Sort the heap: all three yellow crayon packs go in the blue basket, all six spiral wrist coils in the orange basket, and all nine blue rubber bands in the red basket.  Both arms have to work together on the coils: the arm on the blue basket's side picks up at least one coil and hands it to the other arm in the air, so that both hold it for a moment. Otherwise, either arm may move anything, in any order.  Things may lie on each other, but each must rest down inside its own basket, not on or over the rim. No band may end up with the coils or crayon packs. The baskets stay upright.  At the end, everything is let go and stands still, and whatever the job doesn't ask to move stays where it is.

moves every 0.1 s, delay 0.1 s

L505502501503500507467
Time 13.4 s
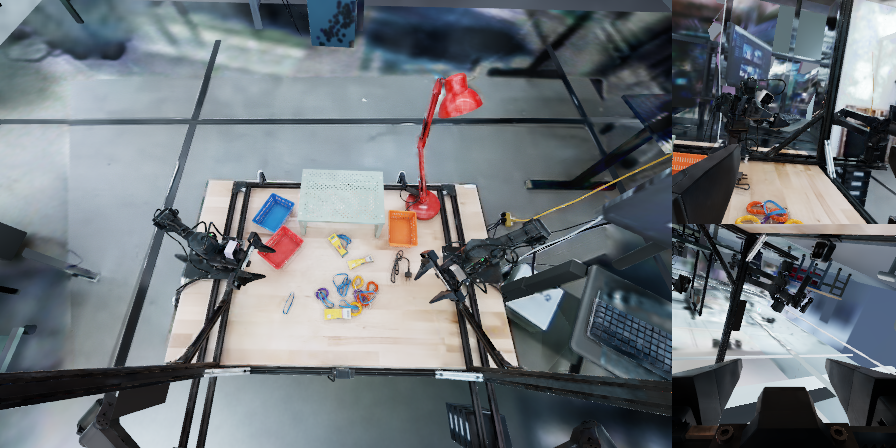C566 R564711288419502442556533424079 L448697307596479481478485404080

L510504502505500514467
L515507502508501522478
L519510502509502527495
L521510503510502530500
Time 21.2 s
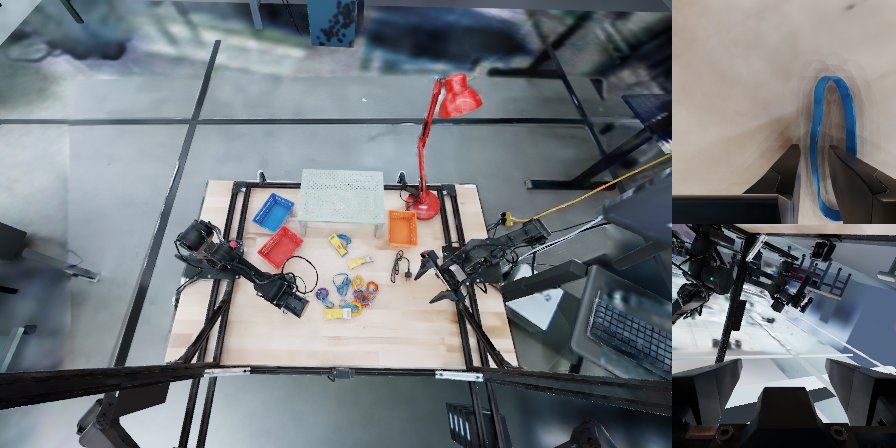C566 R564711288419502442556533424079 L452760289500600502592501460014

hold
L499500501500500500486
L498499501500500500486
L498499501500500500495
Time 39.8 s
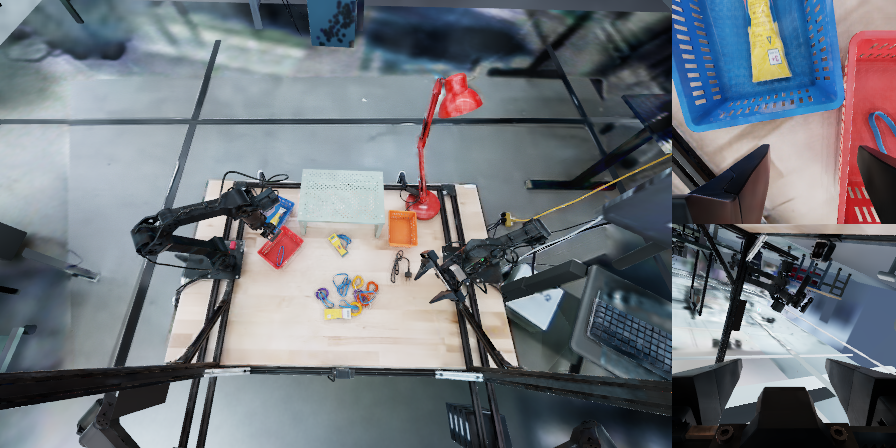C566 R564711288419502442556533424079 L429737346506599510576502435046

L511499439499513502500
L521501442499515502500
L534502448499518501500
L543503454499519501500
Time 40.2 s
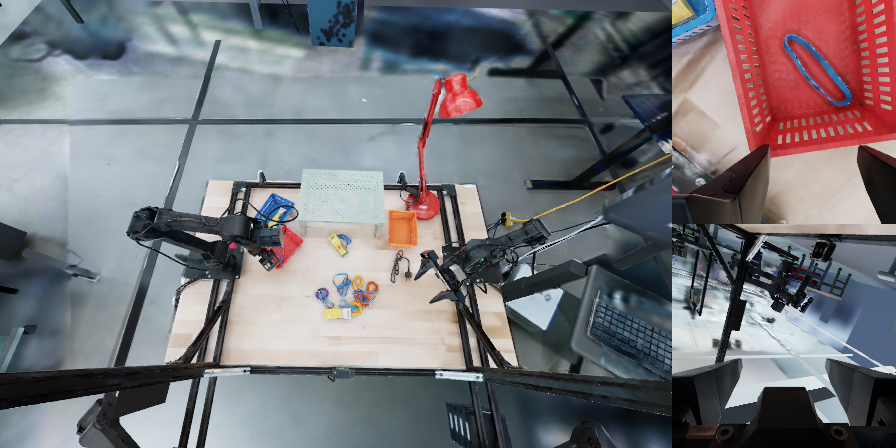C566 R564711288419502442556533424079 L437737323505600508562504421046

L550503459499518501500
L552504462499516502500
L552504464499516502500
L552504463498516501500
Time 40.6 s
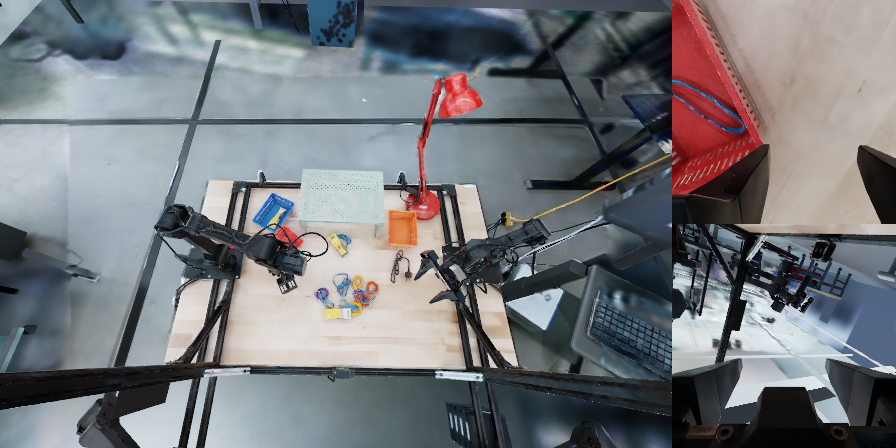C566 R564711288419502442556533424079 L457739308504600506541504409046

L553503463498516501500
L553504463499516501500
L552503464499516501500
L552503463499516502500
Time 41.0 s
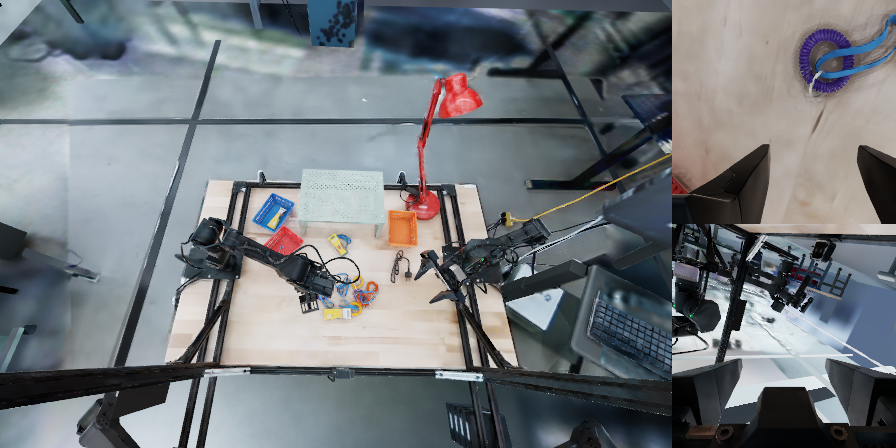C566 R564711288419502442556533424079 L479741293503600503520503402046

L549503466499515502500
L546503468499514501500
L534502476499511500500
L525501483500508500500
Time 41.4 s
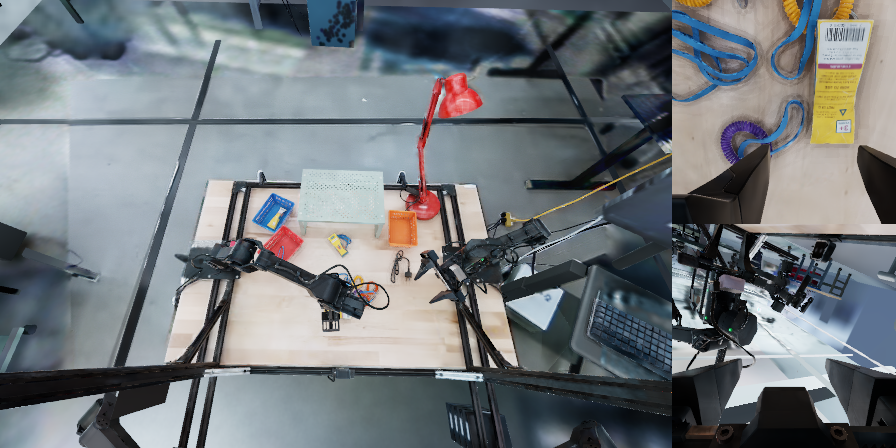C566 R564711288419502442556533424079 L496743281501600501501501400046

L512501492500504501500
L504500498
hold
hold
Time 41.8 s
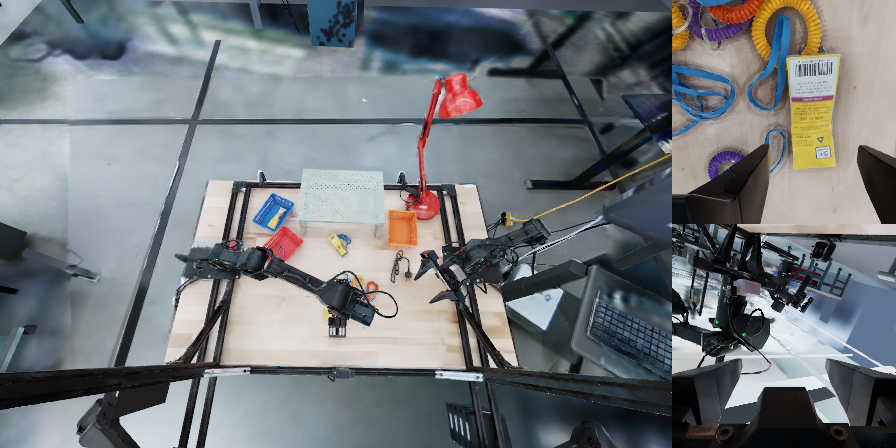C566 R564711288419502442556533424079 L499744279500600501498501400046

hold
L500514498499499500500
L500528497499498499500
L499530498
L499525498
L501520499
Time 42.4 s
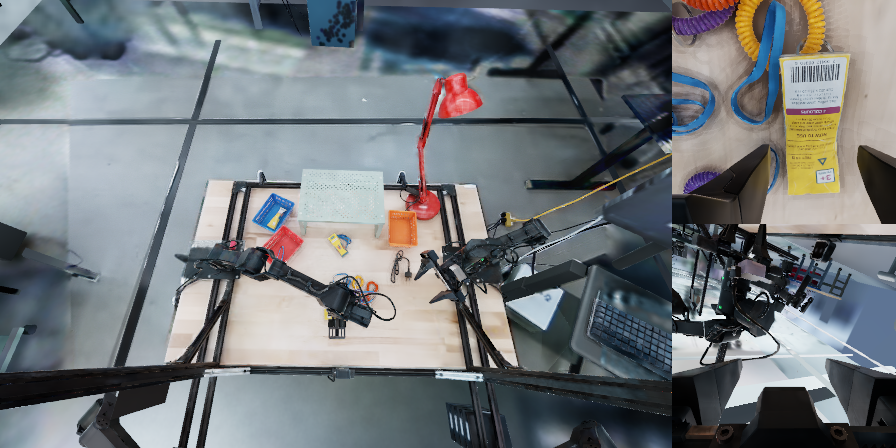C566 R564711288419502442556533424079 L499754278501600500499500400046

L501520499
L500511500
L500503501
L500500500500500500460
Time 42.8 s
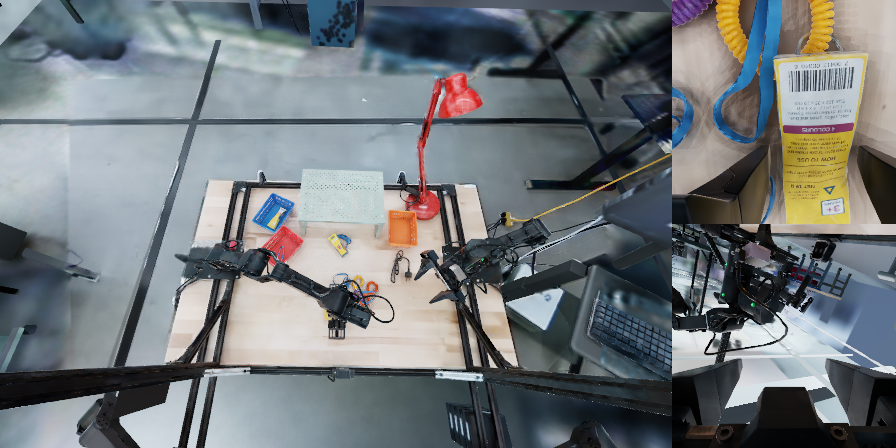C566 R564711288419502442556533424079 L499759278501600500499500400046

L500500500500499500460
L500500500500500500467
L501499500500500500480
L500500500500500500480
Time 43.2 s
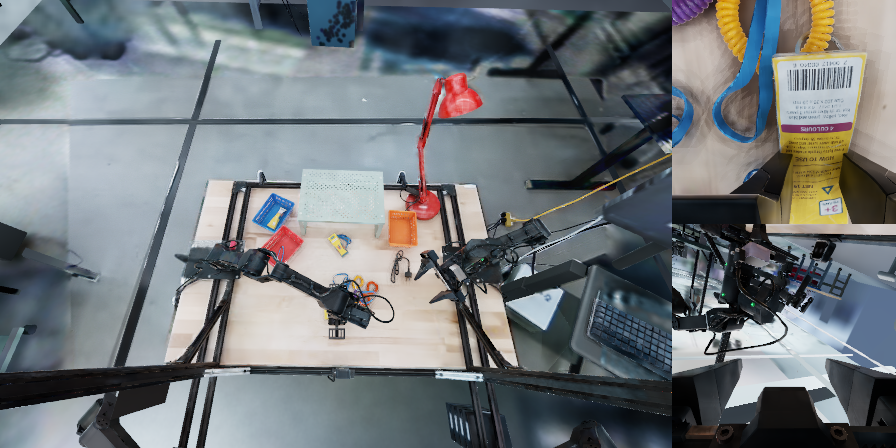C566 R564711288419502442556533424079 L499759278501600500499500400022

L500500500500500500480
L499490500
L500478500
L500465500
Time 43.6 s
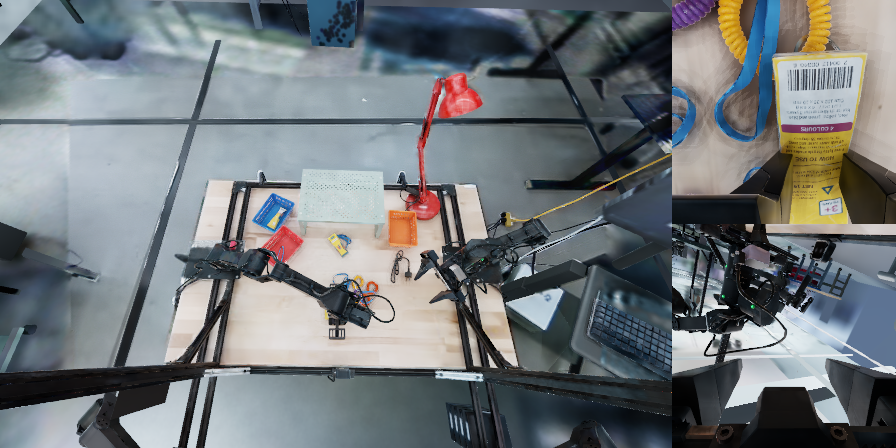C566 R564711288419502442556533424079 L499757278501600500499500400022

L500458501
L500461501
L500468501
L499484501
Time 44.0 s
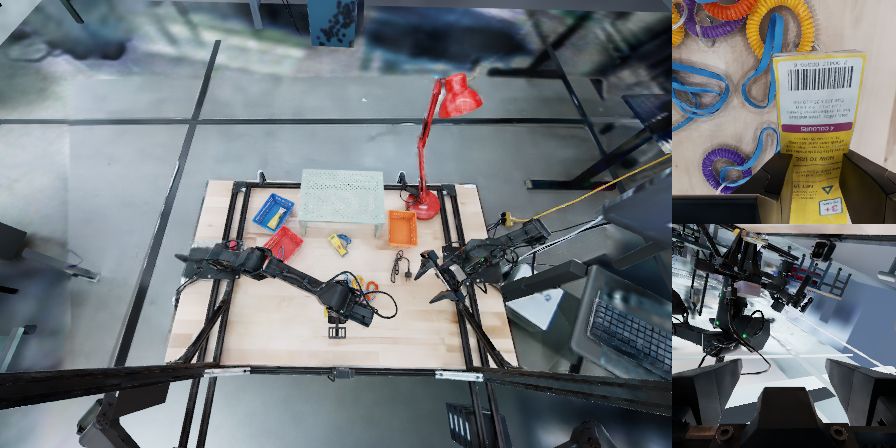C566 R564711288419502442556533424079 L499740278501600500499500400022

L499495500
hold
hold
hold
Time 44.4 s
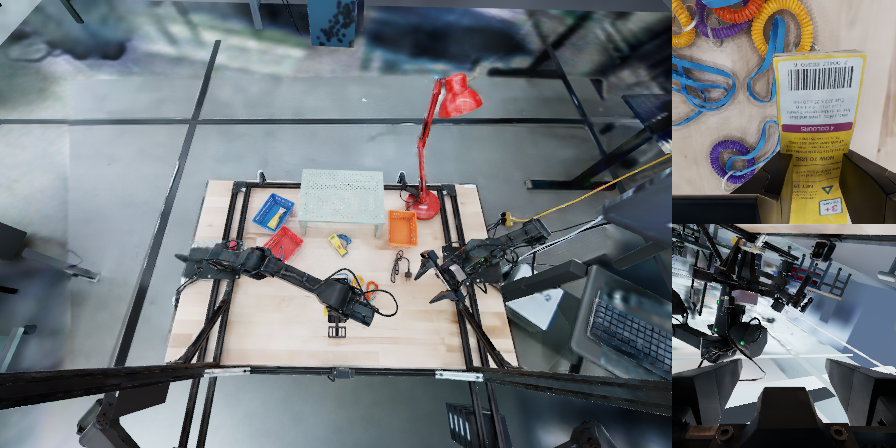C566 R564711288419502442556533424079 L499739278501600500499500400022

L491500510500496500490
L482499519500493500490
L469500532500488501490
L460500540500486500490
L455501545500484500490
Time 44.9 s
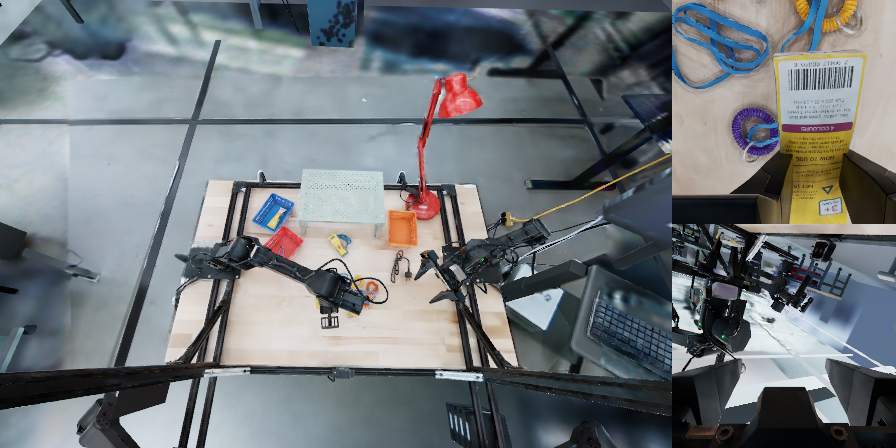C566 R564711288419502442556533424079 L490738287500600501510501401022

L454500546500484500490
L453499546500484501490
L453499546500483501490
L453499546500483500490
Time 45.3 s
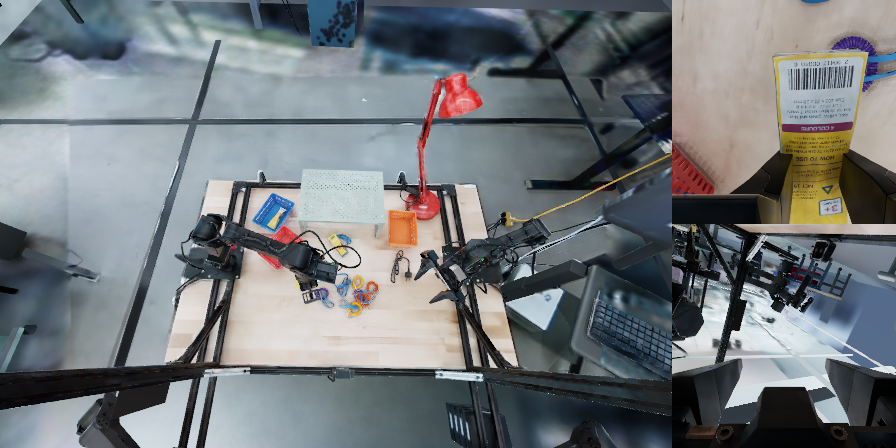C566 R564711288419502442556533424079 L469737308500600501535501406022

L454499546500484500490
L454499547500484500490
L454499547500483500490
L458500550500482500490
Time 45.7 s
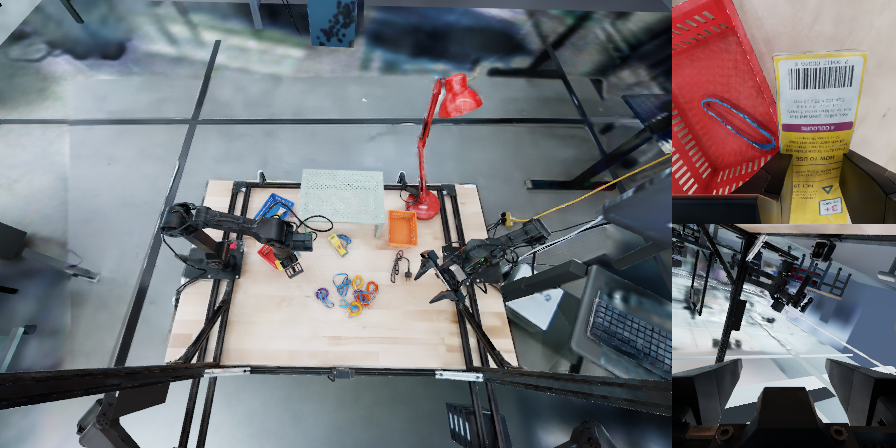C566 R564711288419502442556533424079 L452736324500600501554501416022

L461500553500481501490
L469500557501483500490
L474500560501486500490
L481501562500487500490
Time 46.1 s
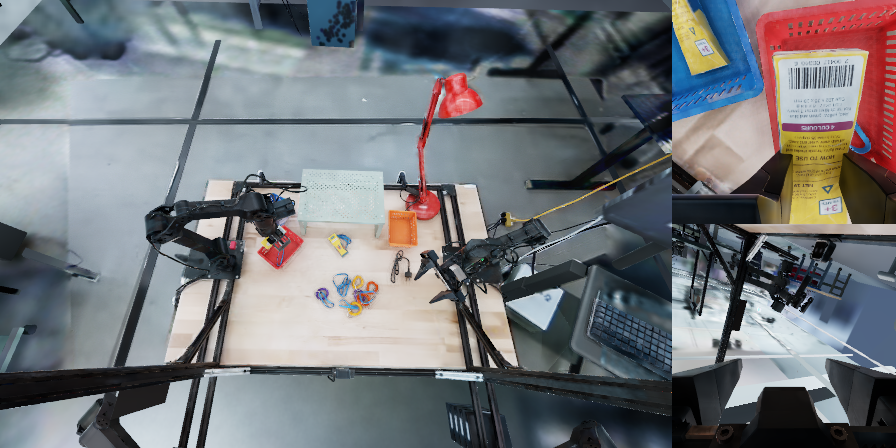C566 R564711288419502442556533424079 L438736346500600501573501432022

L486501564500486500490
L490503563500485500490
L491505562500484500490
L494522540500490500490
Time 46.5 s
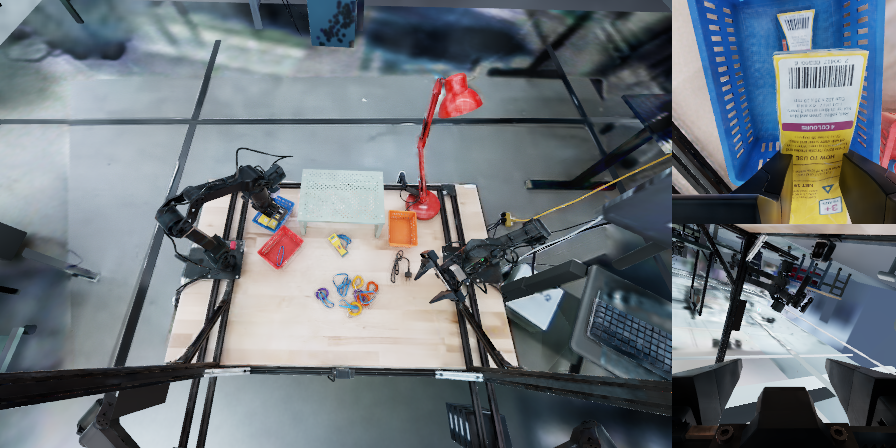C566 R564711288419502442556533424079 L432738375499600501587501450022

L497537520500497500490
L499539505
L500531502
L500517500500500500514
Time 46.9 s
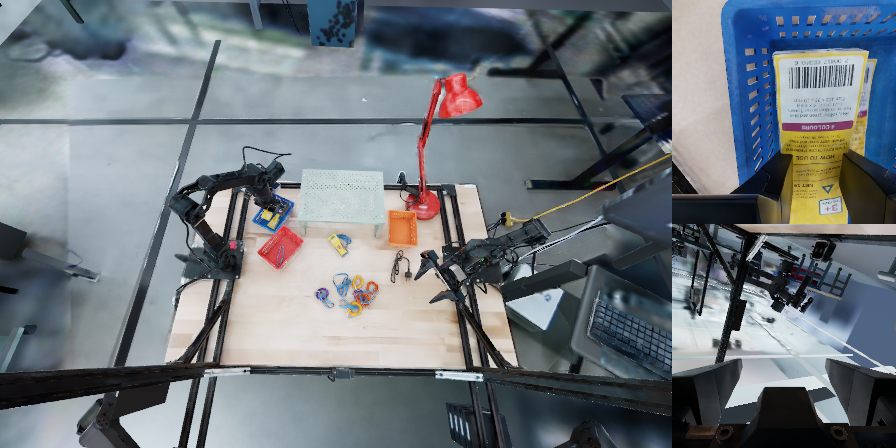C566 R564711288419502442556533424079 L431750379499600501588501453022

L500506500500500500513
L500501500500500500510
hold
hold
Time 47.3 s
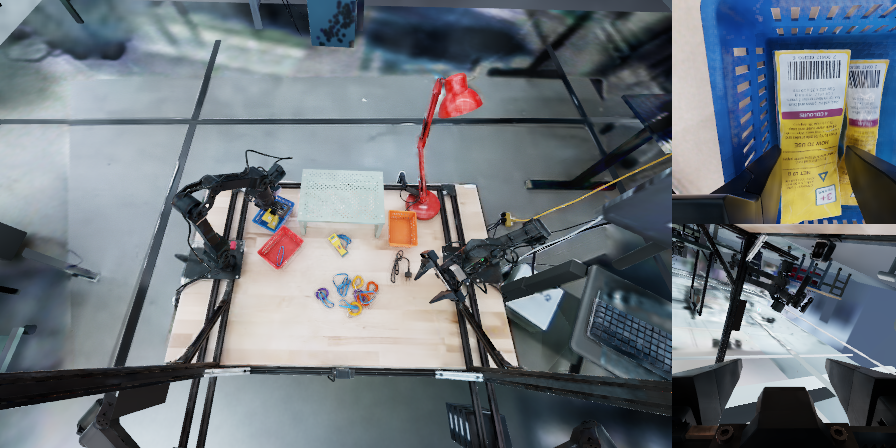C566 R564711288419502442556533424079 L431753379499600501588501453033

hold
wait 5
L500483500
L500467500
L502460488501505501516
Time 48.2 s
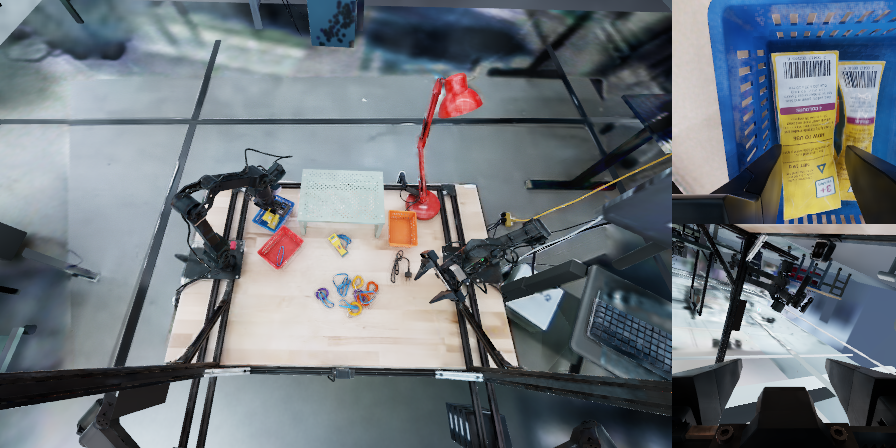C566 R564711288419502442556533424079 L431747379499600500588501452033

L503463474500511503516
L506474455500520505511
L507485443500526507500
L507491436500529507500
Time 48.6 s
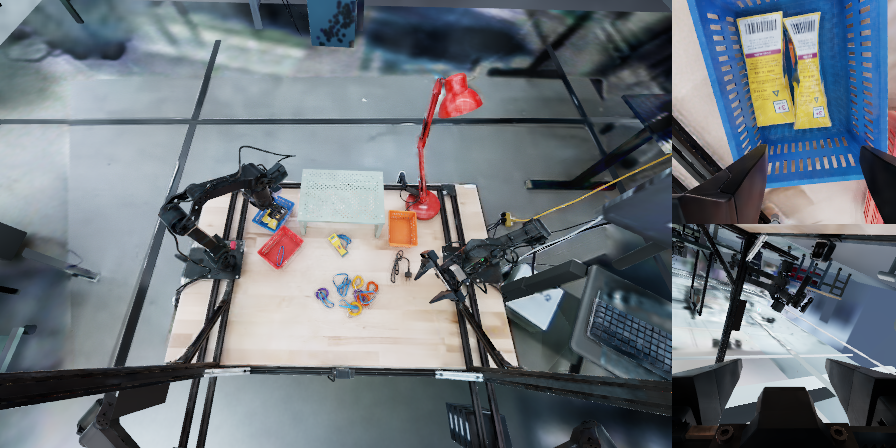C566 R564711288419502442556533424079 L434736363493600501573506432049

L507490436501529507500
L508490436501529507500
L509489437500530508500
L517488442500532508500
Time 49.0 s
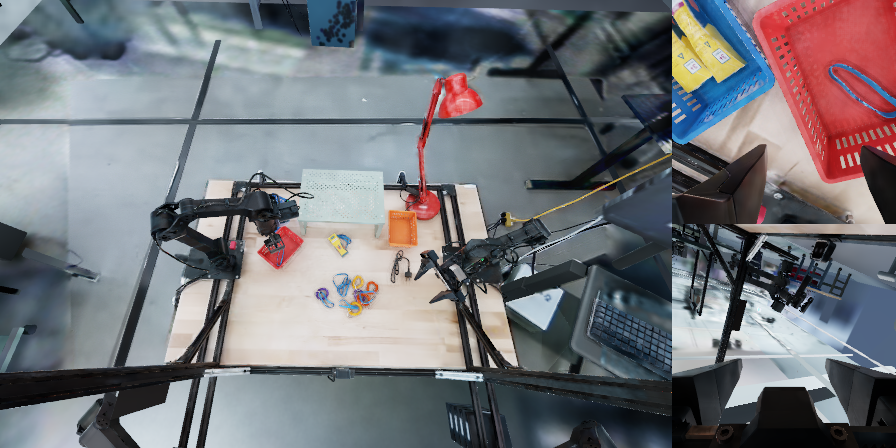C566 R564711288419502442556533424079 L437732337485599507539512409049

L525487447500534508500
L536487462501534506500
L543487475501534504500
L553487491501534501500
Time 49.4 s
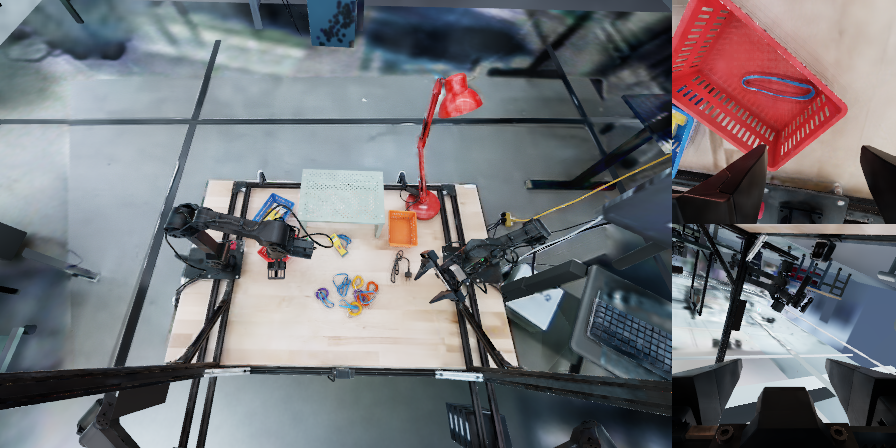C566 R564711288419502442556533424079 L451727321481597515492514401049

L559487500501534500500
L563487508502533499500
L564488511503532498500
L565488513505531496500
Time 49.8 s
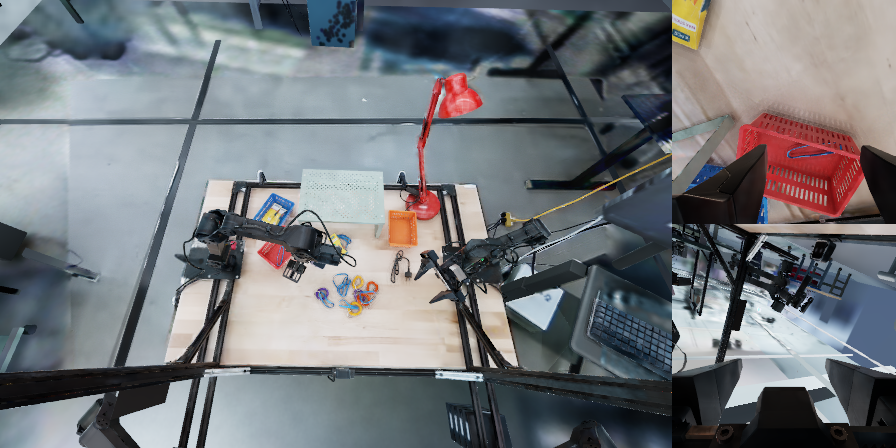C566 R564711288419502442556533424079 L472723322489597523453515413049

L564488513506530495500
L562488512507531495500
L560490512508531495500
L544511516507522501500
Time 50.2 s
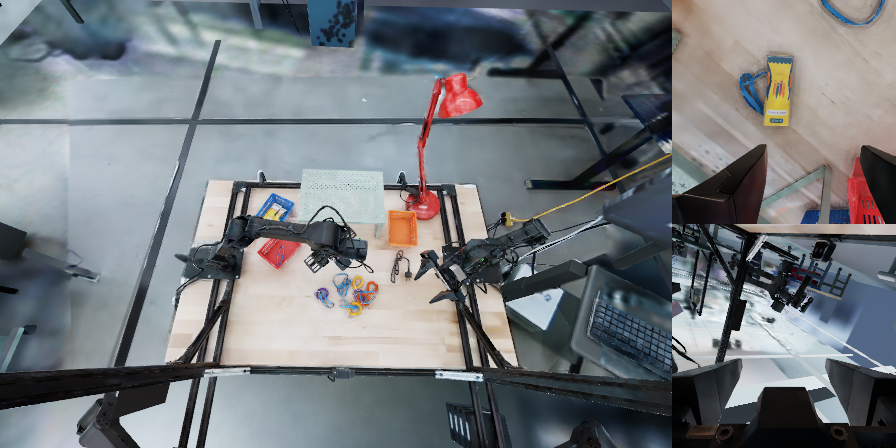C566 R564711288419502442556533424079 L500719327508594532419525447049

L528531518506513508500
L509548520504505513500
L497554518503502514500
L492547515502500514500
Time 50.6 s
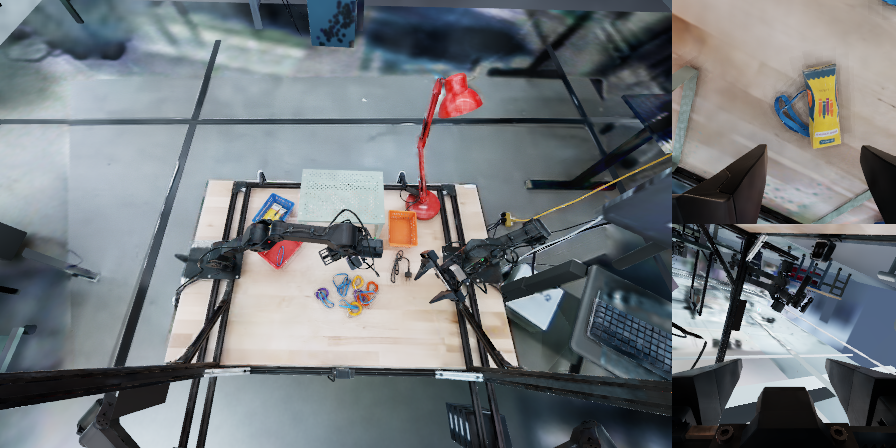C566 R564711288419502442556533424079 L505736335499593536410515458049

L494537512501500514500
L498517506500500507500
L499505502
hold
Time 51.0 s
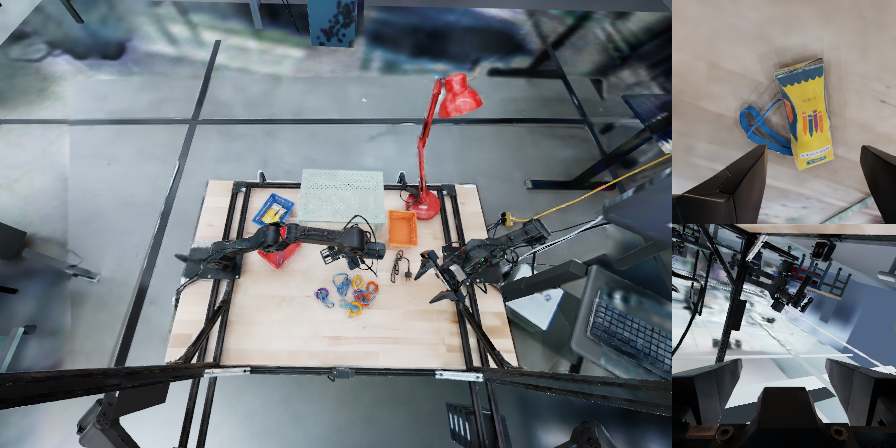C566 R564711288419502442556533424079 L503745338487592537409504458049

hold
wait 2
L498511505501500503500
L496524509501500506500
L496526510501501506500
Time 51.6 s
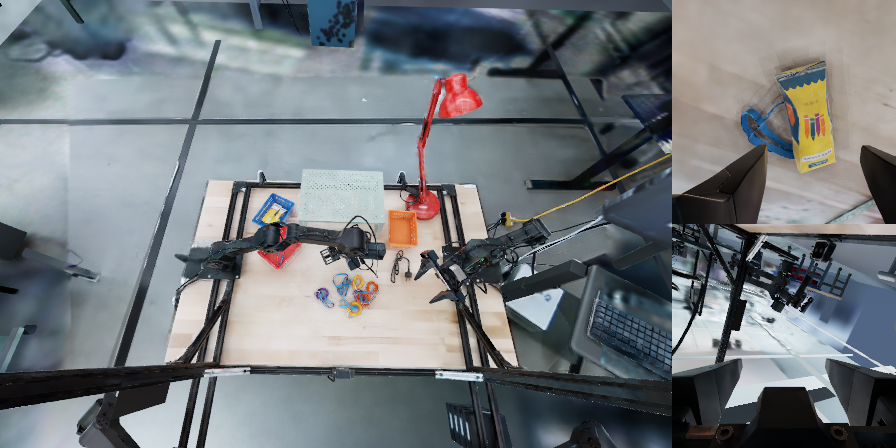C566 R564711288419502442556533424079 L503747338486592538409503458049

L497522508500501504500
L497517507
L497517507
L499510504
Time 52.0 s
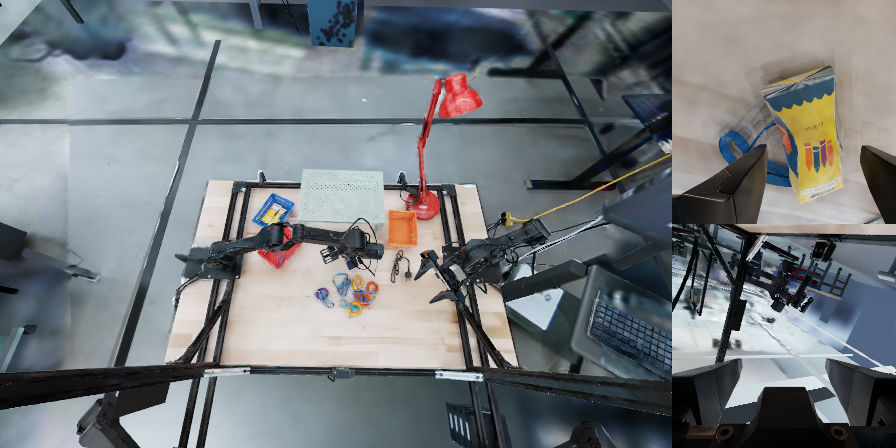C566 R564711288419502442556533424079 L501756342481591538409499458049

L500503502
L500500500500500500460
L499500500500500500460
L500499500500500500463
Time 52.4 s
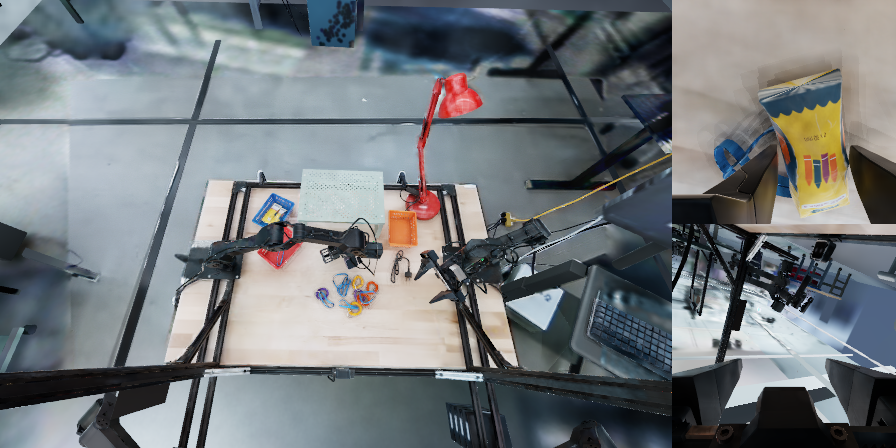C566 R564711288419502442556533424079 L501758343482591538409499458031

L500500500500500500477
L500500500500500500477
L500501500500500500477
L502491496500500498490
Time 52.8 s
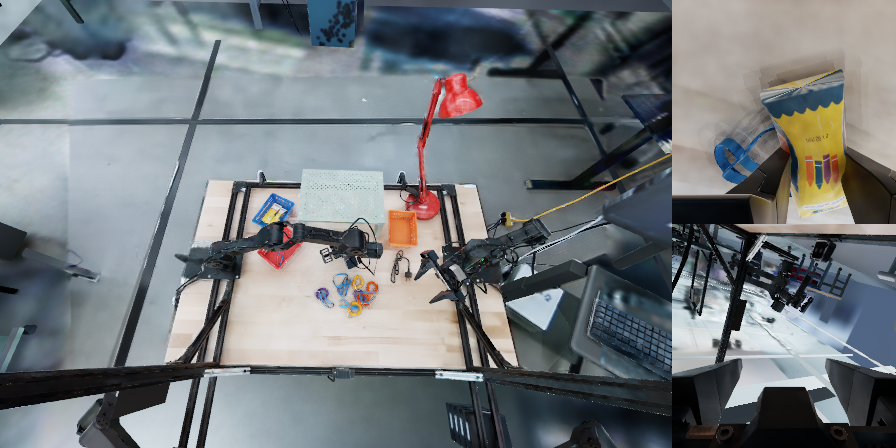C566 R564711288419502442556533424079 L501758343482591538409499458024

L503481491500500496490
L506469486500500495490
L508462484500500495490
L508464486500500493490
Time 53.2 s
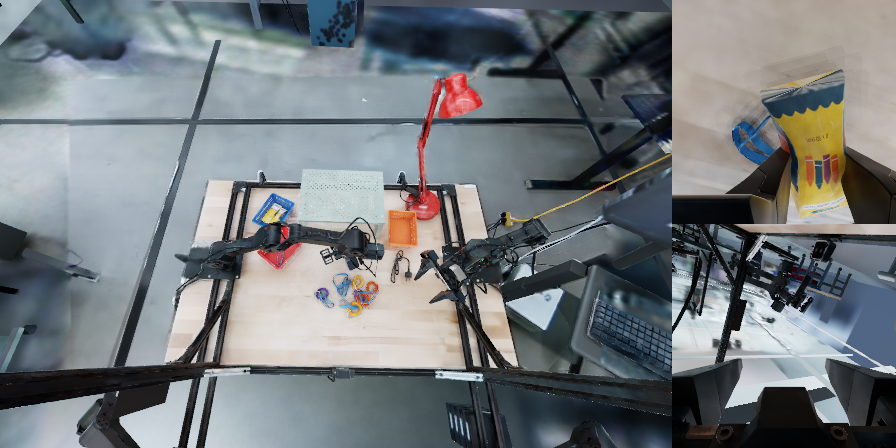C566 R564711288419502442556533424079 L504747338487592538409504459024

L506470489499500493490
L503485494499500496490
L502495498
hold
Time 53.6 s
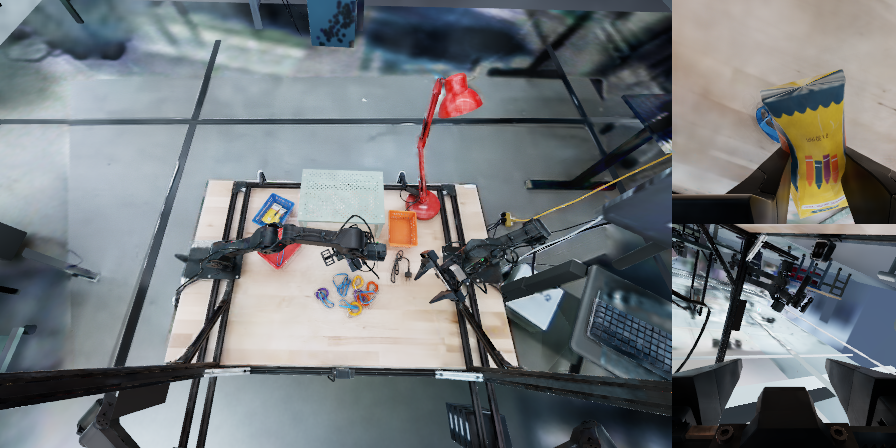C566 R564711288419502442556533424079 L505740335492592537409509459024

hold
hold
L484498500499491499490
L469497499499483498490
L451495499498474497490
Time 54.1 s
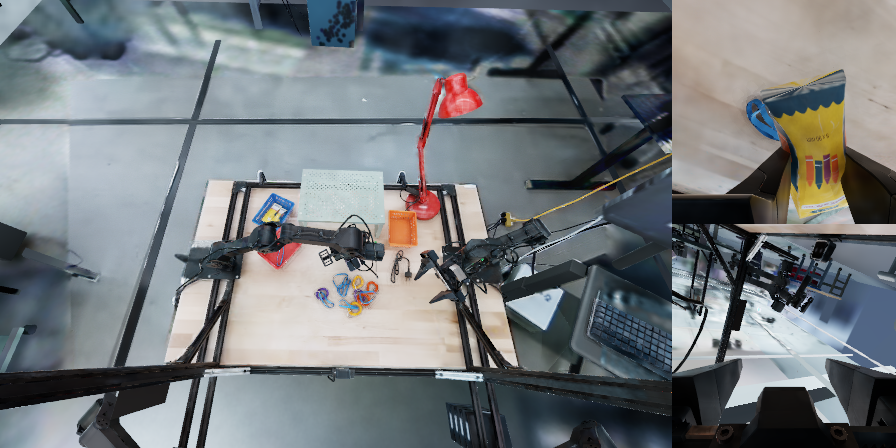C566 R564711288419502442556533424079 L501739335490593537413510452024

L440493499497469496490
L434492498496465496490
L433492498496465496490
L437491502496464496490
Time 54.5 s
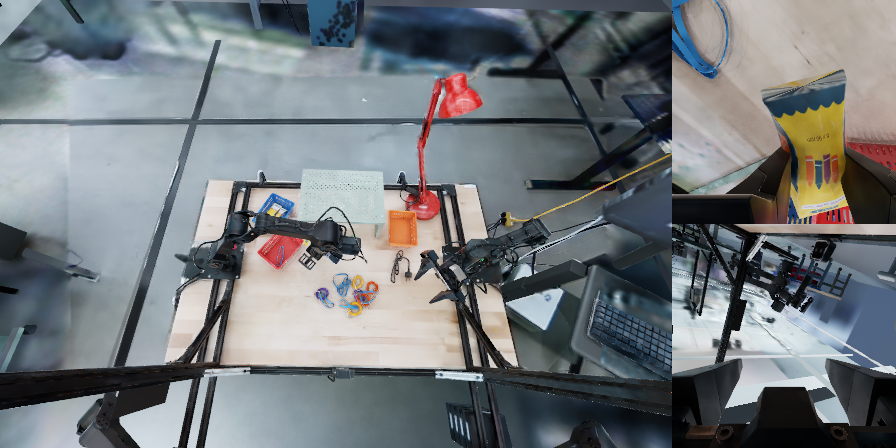C566 R564711288419502442556533424079 L474735334480595525447512416024

L440491507496464496490
L446491516497463496490
L451491524497464496490
L458490539497464496490
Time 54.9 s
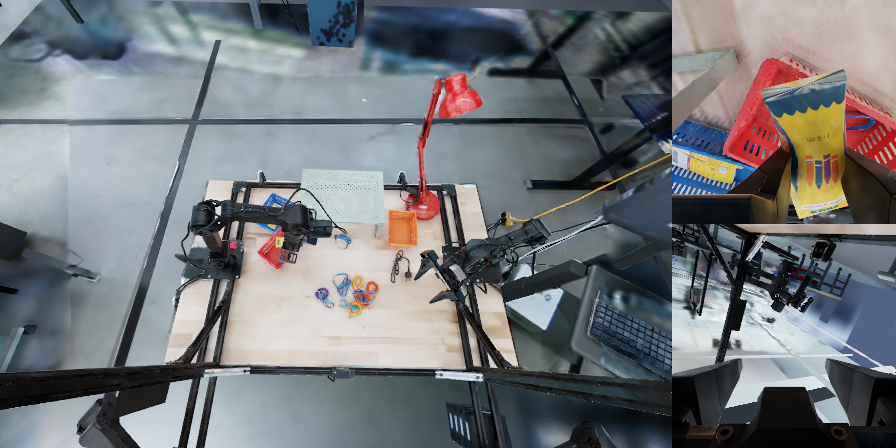C566 R564711288419502442556533424079 L453731341477597511496510401024

L463490549497465496490
L471490558497466496490
L478490561497468496490
L483491560498469495490
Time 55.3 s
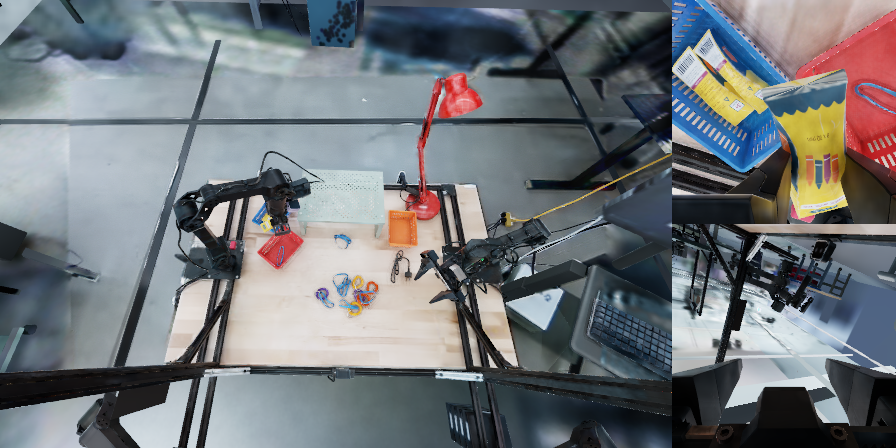C566 R564711288419502442556533424079 L441727363481598496543505410024

L484493557498468496490
L487518537498480498490
L489542518499491499490
L495553504
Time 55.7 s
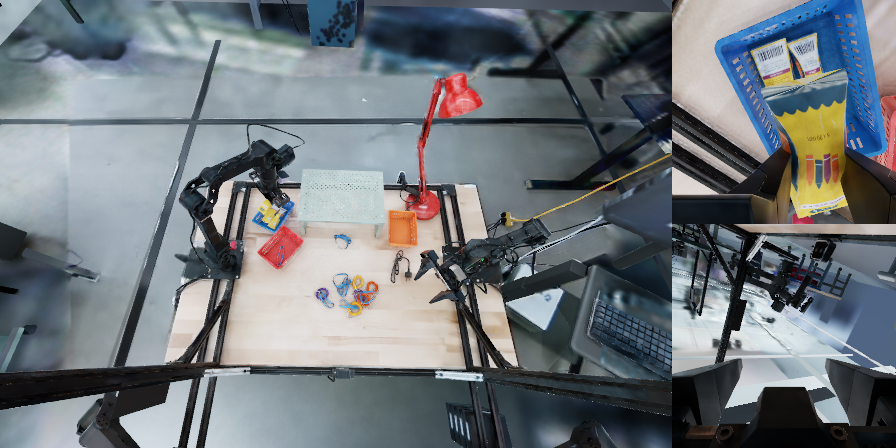C566 R564711288419502442556533424079 L434733379486598489567501426024

L498550502
L500541500
L500532500
L501517501500500500514
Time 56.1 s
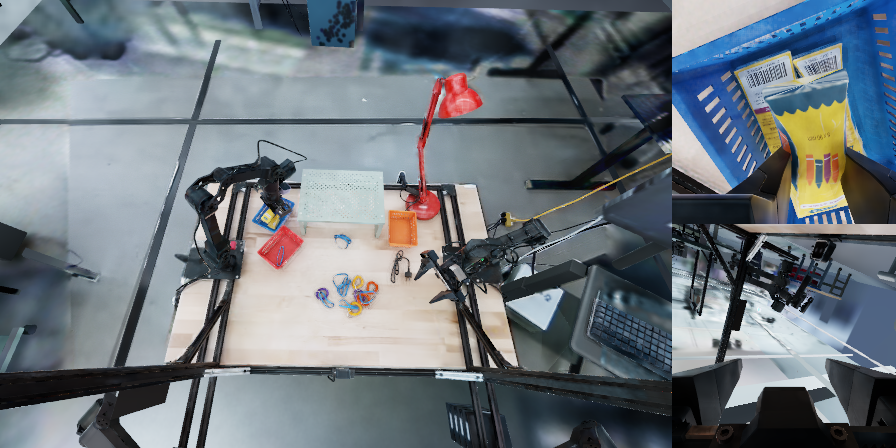C566 R564711288419502442556533424079 L434749379487599489568501426024

L500506500500500500513
L500500501500500500511
L500500500
hold
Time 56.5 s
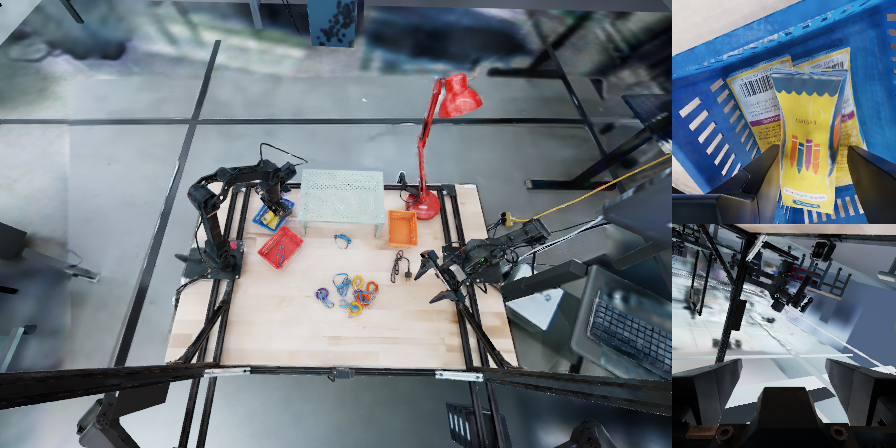C566 R564711288419502442556533424079 L434752379486598489568501426035

hold
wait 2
L500484499
L500467499
L497464479501503499478
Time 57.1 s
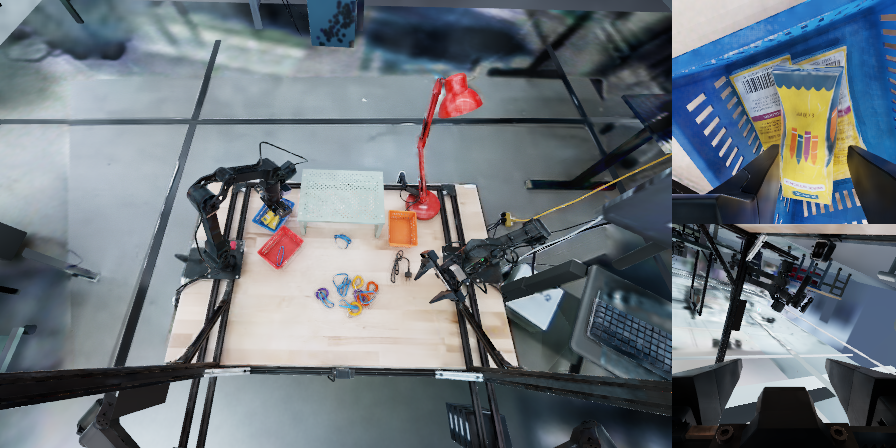C566 R564711288419502442556533424079 L434746379486598489567501426035

L494470460500507498478
L493484443500510498486
L493493438501510498500
L495499433500510498500
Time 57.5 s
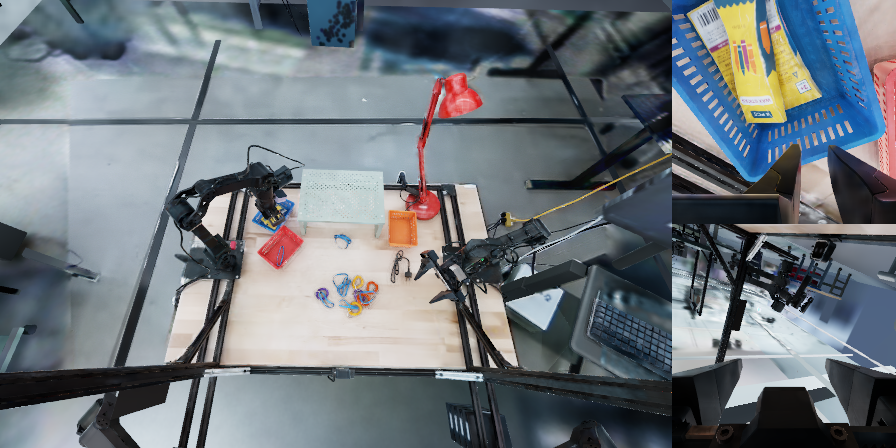C566 R564711288419502442556533424079 L431737359487599491558500419014

L500498434500511497500
L511500436500512498500
L521501438501512498500
L534503445501513497500
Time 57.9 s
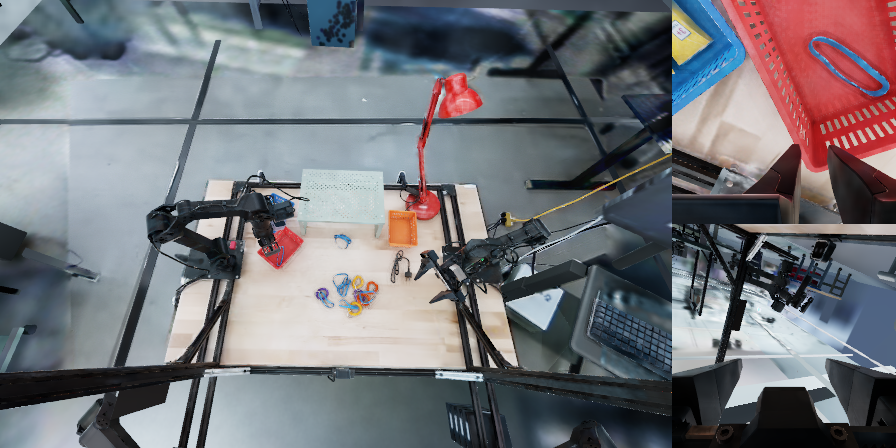C566 R564711288419502442556533424079 L435737333490599495544500410014

L542505450501515496500
L550505457501515496500
L553506461501513496500
L555506463501513496500
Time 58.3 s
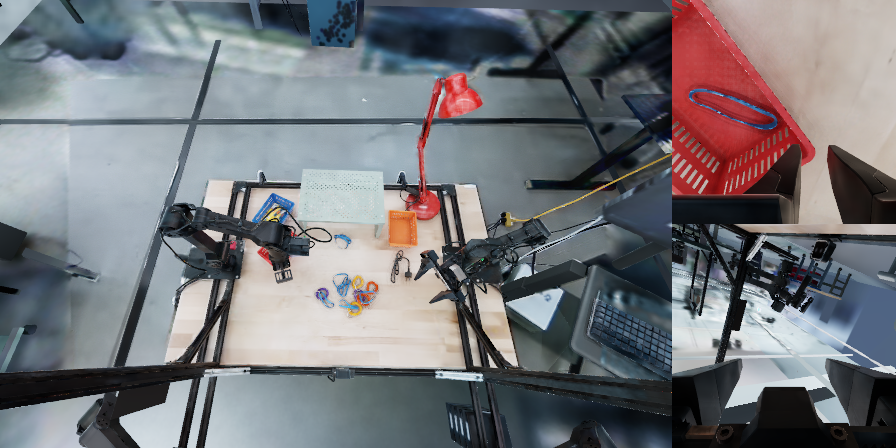C566 R564711288419502442556533424079 L454739315494600497525499403014

L554506462501513497500
L554506462501513497500
L554506462501513497500
L552506464501513497500
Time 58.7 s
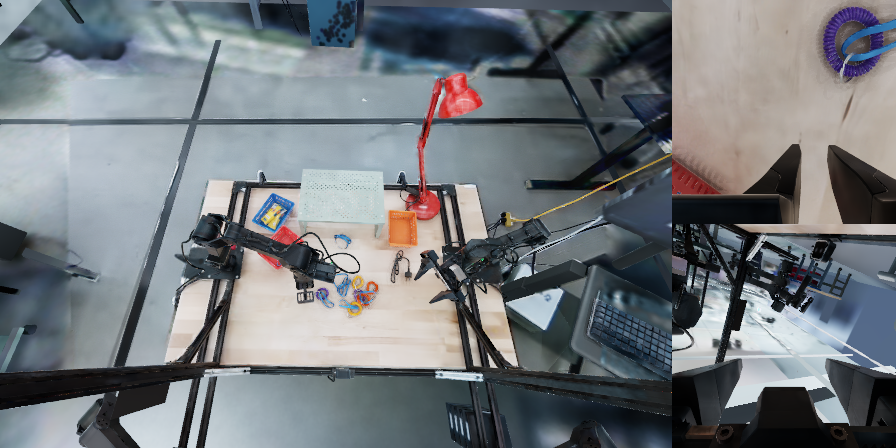C566 R564711288419502442556533424079 L474742302497600499510499400014

L550505466501512497500
L538504474501509498500
L527503481501507499500
L513502491500503499500
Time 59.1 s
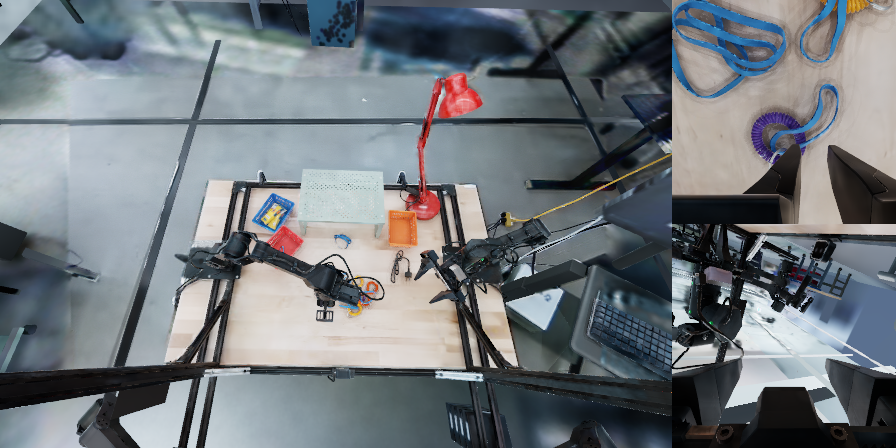C566 R564711288419502442556533424079 L492745289500600501494501400014

L504500497
hold
hold
hold
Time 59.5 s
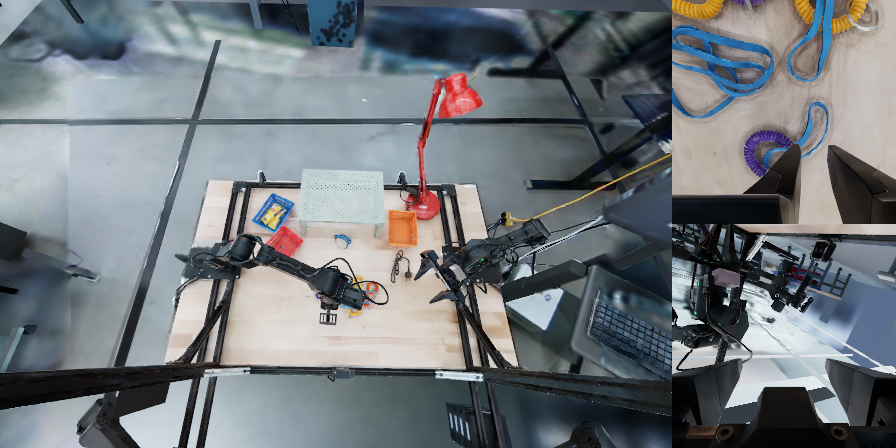C566 R564711288419502442556533424079 L493745288501600501492501400014

hold
L500514500
L500528500501500501500
L500530501
L500525500
L500521500
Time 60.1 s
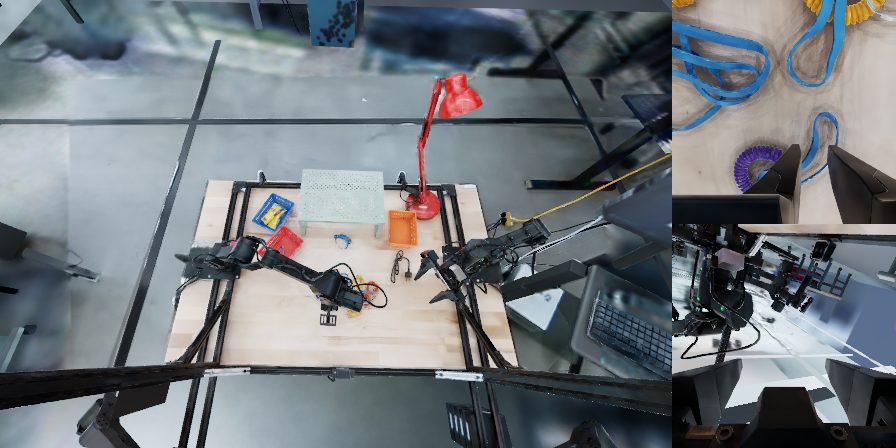C566 R564711288419502442556533424079 L493755288500600501492501400014

L501519500
L501511500
L500504500
L499501501500500501486
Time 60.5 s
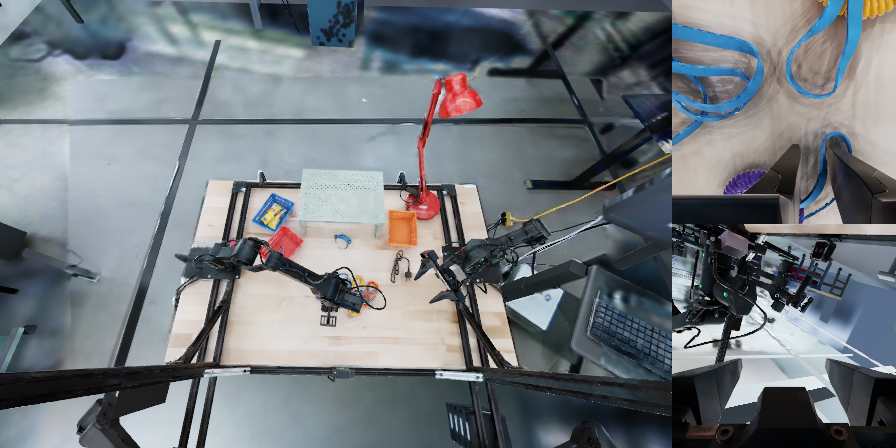C566 R564711288419502442556533424079 L493760288500600501492501400014

L500501500500500500487
L500500500500500500495
L500500500500500500495
L500501500500500500495
